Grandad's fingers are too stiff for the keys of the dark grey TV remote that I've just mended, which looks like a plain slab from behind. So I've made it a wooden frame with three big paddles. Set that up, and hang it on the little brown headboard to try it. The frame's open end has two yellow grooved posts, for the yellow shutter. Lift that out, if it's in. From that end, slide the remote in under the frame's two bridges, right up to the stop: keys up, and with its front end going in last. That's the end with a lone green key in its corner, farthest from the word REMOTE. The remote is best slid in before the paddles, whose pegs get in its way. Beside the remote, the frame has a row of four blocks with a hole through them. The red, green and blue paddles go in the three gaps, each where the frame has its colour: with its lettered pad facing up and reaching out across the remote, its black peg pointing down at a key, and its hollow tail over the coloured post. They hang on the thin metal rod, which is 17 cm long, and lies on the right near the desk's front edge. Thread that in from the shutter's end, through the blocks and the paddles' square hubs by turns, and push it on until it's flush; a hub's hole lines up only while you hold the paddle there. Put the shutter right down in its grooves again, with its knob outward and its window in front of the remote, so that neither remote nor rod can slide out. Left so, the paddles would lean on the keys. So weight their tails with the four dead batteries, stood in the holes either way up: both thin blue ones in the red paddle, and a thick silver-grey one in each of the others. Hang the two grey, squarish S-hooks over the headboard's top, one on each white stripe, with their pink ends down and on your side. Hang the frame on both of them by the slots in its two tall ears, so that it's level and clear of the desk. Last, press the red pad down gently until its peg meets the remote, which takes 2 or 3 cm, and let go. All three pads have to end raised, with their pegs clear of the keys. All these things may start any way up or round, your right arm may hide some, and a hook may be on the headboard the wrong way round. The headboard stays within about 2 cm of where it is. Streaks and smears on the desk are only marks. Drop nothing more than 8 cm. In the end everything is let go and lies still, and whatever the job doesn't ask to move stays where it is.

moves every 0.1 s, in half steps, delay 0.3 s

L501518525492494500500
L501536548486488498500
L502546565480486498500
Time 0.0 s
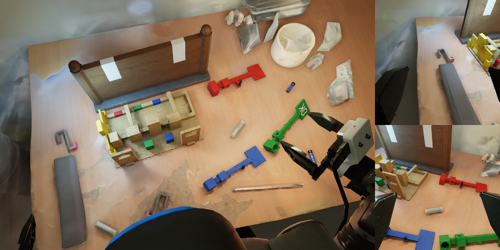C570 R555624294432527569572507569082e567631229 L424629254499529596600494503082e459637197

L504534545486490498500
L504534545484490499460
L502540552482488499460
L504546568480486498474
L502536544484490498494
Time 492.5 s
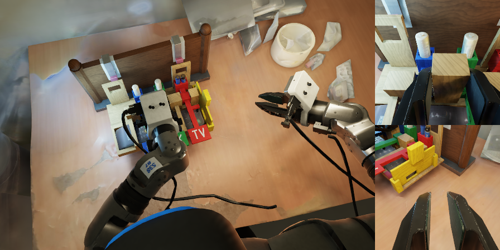C570 R542636314420543543548502588015e586599253 L483642318471542586595502532030e468629246

L510478507507502496490
L510478507507502496490
L510478507507502496490
L510478507507500496490
L510478507507500496490
L510478509507502496490
L508478509509502496490
L508478509507502496490
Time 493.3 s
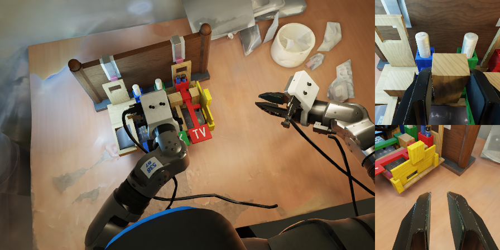C570 R542636314420543543548502588015e586599253 L484642318471542586595501532030e468629246

L507480506507500498490
L507480506507500498490
L507480506507500498490
L509480507507502498490
L509480507507502498490
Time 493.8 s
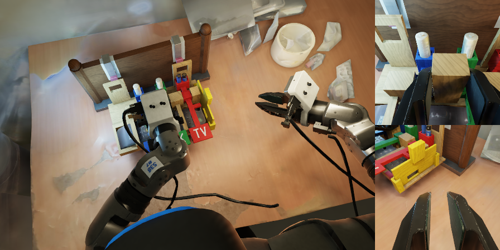C570 R542636314420543543548502588015e586599253 L484642318471542586595501532030e469629246

L509480507507502498490
L507480506507502498490
L509480507507502498490
L507484504507502498490
L505484504507500498490
L505484504505500497490
L505486504
L507486504505502497490
L507486504505502497490
L505486504
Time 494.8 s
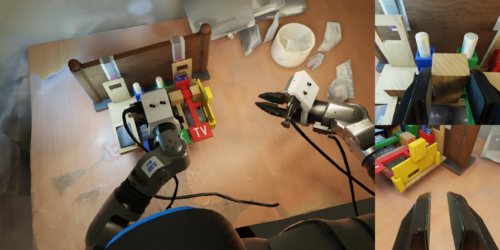C570 R542636314420543543548502588015e586599253 L484641319471541587595500532030e469629246

L505486504
L505486504
L505488504
L505488504
L505488504
L503488503
L501484511
L499480518
L498484522
L496492520
L499496516
L497494518
L499492518
L499492518
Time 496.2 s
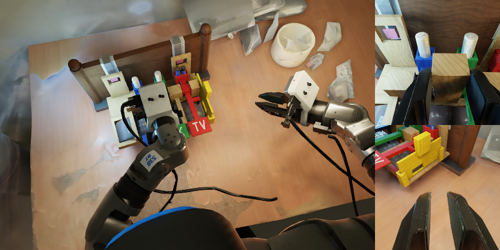C570 R542636314420543543548502588015e586599253 L483639322471540587595500532030e469627248

L501490513
L502490509
L500488506
L503488505
L503488505
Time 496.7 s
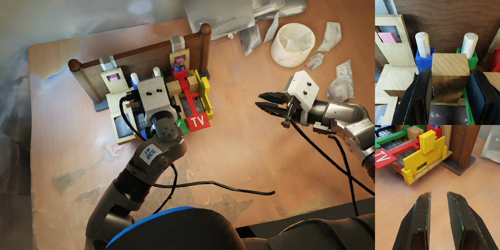C570 R542636314420543543548502588015e586599253 L483640324471541587595500532030e469626249

L503488505
L503488505
L503488505
L503488505
L501490502
L501492502
L501492502
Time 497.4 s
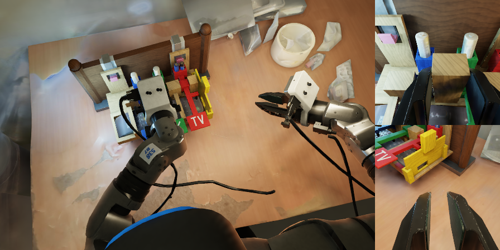C570 R542636314420543543548502588015e586599253 L483640325471541587595499532030e470626249

L499492502
L499492502
L501492502
L499492502
L499494502
L501492502
L499494502
L499494502
L499500502
L499506502
L498512501
L498518501504500501490
L496516501
L496518499
L496518499
L494518498
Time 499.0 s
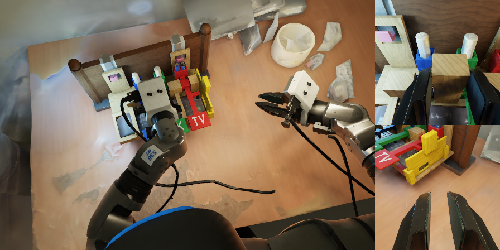C570 R542636314420543543548502588015e586599253 L483641325472539588595498531030e470626249

L494518498
L497520497
L497518497
L497514497
L497510497
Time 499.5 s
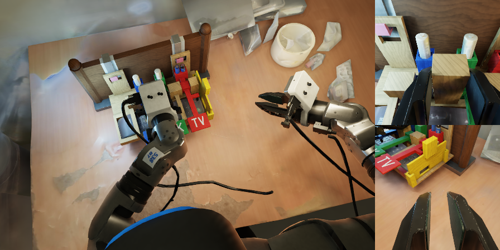C570 R542636314420543543548502588015e586599253 L483643325472538588595498531030e470627248

L497510497
L497510497
L497510497
L497510497
L497510497
L497510497
L497510497
L497510497
L497510497
L497510497
L497510497
L497510497498498501515
L497510497498498501515
L497512497498500501512
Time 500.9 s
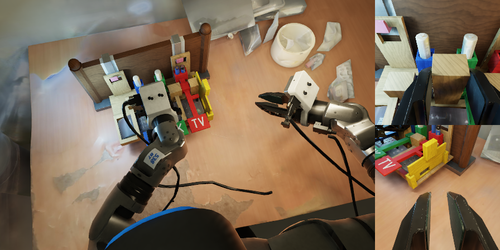C570 R542636314420543543548502588015e586599253 L483644325472538588595498532030e471627248

L496522493491500502500
L496524491491500502500
L496524491491500502500
L496524491491500502500
R472508490495488496500 L499516481491500502500
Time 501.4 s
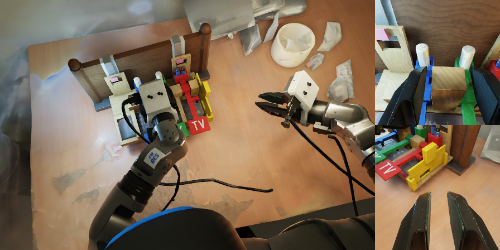C570 R542636314420543543548502588015e586599254 L483642326471535589595496532044e471627248

R446516478490478493500 L504508472491500502500
R441522473486476490500 L505508468491500502500
R440528468483474485484 L502504455489502501500
R437528467485470481484 L499496444489504501500
R450524471488474484500 L502498451489504501500
R460522472488478482500 L483500451491508502500
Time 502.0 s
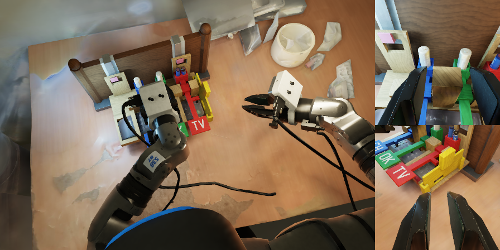C570 R532637312417547529535505593003e584599258 L484638322471534589595496532044e468628247

R460518474491478479500 L457504446491512504500
R453512474494476477500 L444502440491514504500
R456510479497478474500 L452496441492518500500
R459506482499480473500 L450498440492516500500
R463504485502482471500 L450498440492516500500
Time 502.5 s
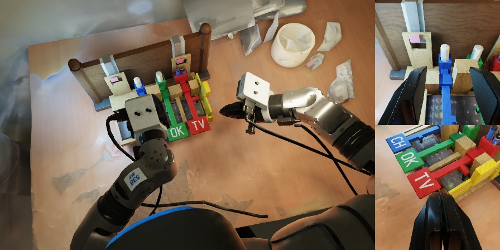C570 R520639308418556512519506598000e581599264 L478634313473534590596498529044e461629241

R476520489502488478500 L453500439492516500500
R488538492502492484500 L452502436492516500500
R493544496503496488500 L452502436492514498500
R496526501504498493500 L452502434492514498500
R499510504 L453502432492512498500
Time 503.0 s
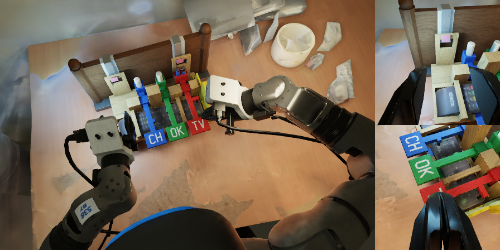C570 R511639304427568502506504600000e575599272 L465629302482533593598499519044e446627228

R501502504 L453502432494510498500
R501498504 L457500432496508499500
R499498504 L456500429496508499500
R499498504 L455496431498508499500
R499498504 L455490433502506501500e530456401
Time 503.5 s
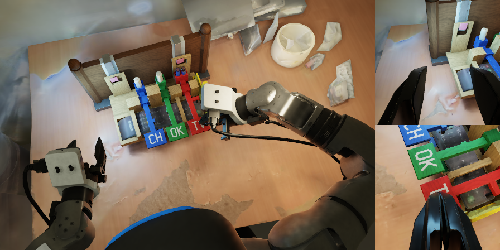C570 R511644304430571501505503600000e574602272 L453628286491535593600499510044e438617205

R499498504 L452484434505504505500
R499498504 L451486432502504507500
R499498504 L452492428498506508500
L453500424494506507500
L454508427493504504500
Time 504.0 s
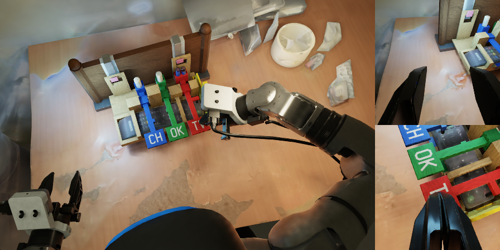C570 R511644304430571501505503600000e574602272 L446627272497534594600496505044e443608185

L467512447493502502500
L473516455492500500500
L475518456488500499500
L474520453488498497500
L476520460488498497500
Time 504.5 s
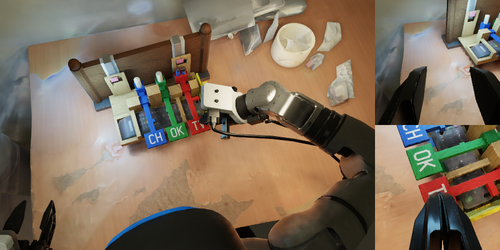C570 R511644304430571502505502600000e574602272 L439624259500530595600500500044e454607173

L481520465489498495500
L484522468489498495500
L483520470489496495500
L485520473489496495500
L487520473487496494500
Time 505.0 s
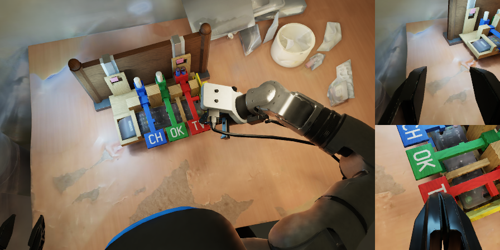C570 R511644304430571502504502600000e574602272 L435623253502530596600502498044e458606170

L487522473487496494500
L486522475489496495500
L488520478489496495500
L489520480489494495500
L492520483490494493500
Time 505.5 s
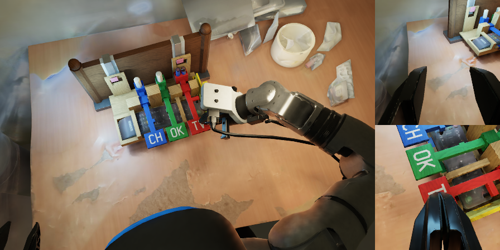C570 R511644304430571502504502600000e574602272 L434623251503530595600502497044e459606170

L492520483490494493500
L494520484488496492500
L494520484487496494500
L492520485487496494500
L494520486490496493500
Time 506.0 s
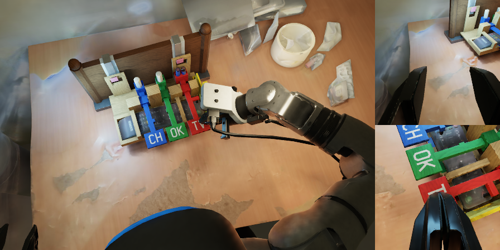C570 R511644304430571502504502600000e574602272 L433623250502529596600502497044e460606169

L494522486490494493500
L494520486490494493500
L494522486488496492500
L496522486488496492500
L496522486488496492500
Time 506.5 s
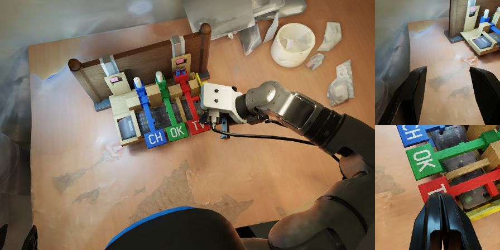C570 R511644304430571502504502600000e574602272 L433623250502529596600503497044e460606169

L496522486488496492500
L496522486488496492500
R502512501504498501500 L496522486488496492500
R504524501506498502500 L496522486488496492500
R503528503508498502500 L496522486488496492500
R503526503508498500500 L496522486488496492500
R501522502 L495514488493496494500
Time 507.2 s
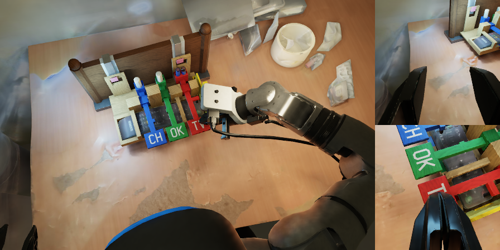C570 R511646304430571502504501600000e574603272 L433623250502529596600503497044e460606169

R502520501 L498506493
R501518498 L499502498
R502518499 L499502498
R501518498 L499502498
R502518501 L499504498
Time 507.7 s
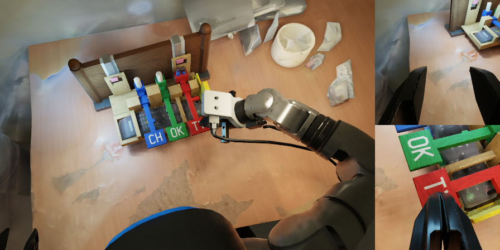C570 R511650305430571504503497600000e574605271 L433626248502534594600500498044e460605169

R502512501 L499504498
R502512499
R501512498
R501512498
R501512498
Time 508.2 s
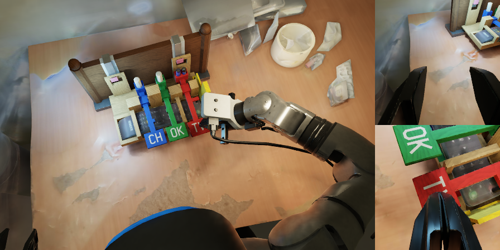C570 R511653305430571505503497600000e573607271 L433626248501534594600500498044e460605169

R501512498
R501512498
R501508498
R501504496
R501502496
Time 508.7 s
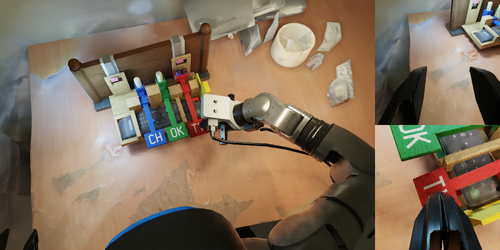C570 R511655306430571505504497600000e573608271 L433626248502534594600499499044e460605169

R499502496
R499502496
R501502496
R501502496
R501502496
R501502496
R501502496
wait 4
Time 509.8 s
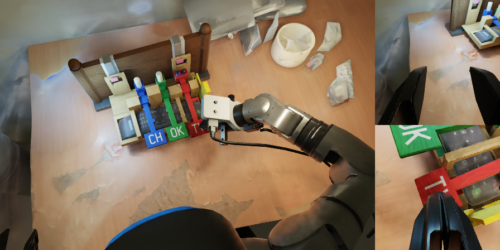C570 R511656305430571504503497600000e573608271 L433626248502534594600499499044e460605169

R499490498
R499480498
R499472498
R498466499
R496462499
R496458501
R497446497499504504500
R499434496499504504500
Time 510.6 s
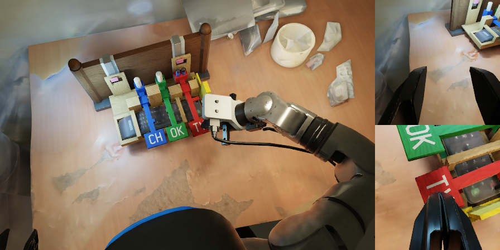C570 R512652304431572504502497600000e574605271 L433626248502534594600499499044e460605169

R515434477501512511500
R528442460502520515500
R523446457505518518500
R510432463512518524500
R516430465513522527500
